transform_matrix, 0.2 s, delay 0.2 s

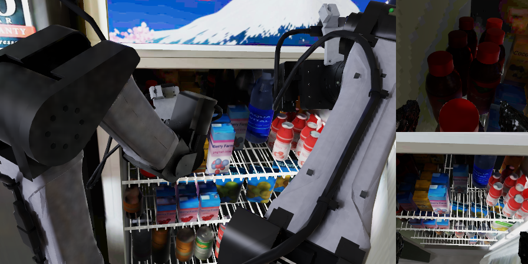R 188 -198 294, 83 2 -55, 2 -100 -1, 94. L 356 28 134, 93 24 -27, 25 -97 -2, 66. Camera -259 78 529, 81 -20 -55, -18 -98 8
right matrix: 0.555 0.018 0.832 0.188 0.004 -1.000 0.019 -0.198 0.832 -0.007 -0.555 0.294; gripper: 0.094
left matrix: 0.265 0.245 0.933 0.356 0.049 -0.969 0.241 0.028 0.963 -0.019 -0.269 0.134; gripper: 0.066

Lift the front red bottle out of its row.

left matrix: 0.242 0.232 0.942 0.360 0.068 -0.973 0.222 0.023 0.968 0.010 -0.251 0.142; gripper: 0.052
